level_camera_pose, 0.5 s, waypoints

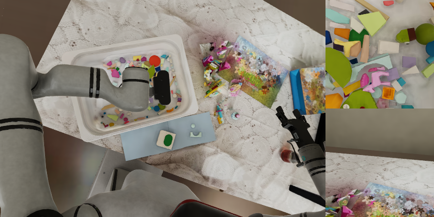R 554 543 16, 11 58 80, 99 1 -14, 64. L 35 715 66, 3 100 0, 6 0 -100, 24. Camera 760, 20 98 4, 98 -20 0
R639636254511558580599501486064 L509679266503600500506500400024

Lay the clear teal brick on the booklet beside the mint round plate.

L509684266503600500506500400023
